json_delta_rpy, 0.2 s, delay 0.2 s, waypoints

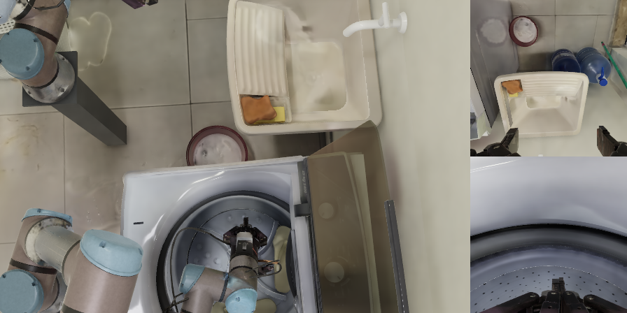R 558 -156 646, 9 66 -75, 99 -12 2, 0. L 377 362 1133, 51 1 -86, 0 100 1, 88. Camera 523 -193 2177, 1 15 -99, 100 -6 0

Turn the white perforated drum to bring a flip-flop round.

{"right": {"position": {"x": 12.7, "y": 49.4, "z": -70.0}, "rotation": {"roll": 0.8, "pitch": 0.5, "yaw": -0.9}}}
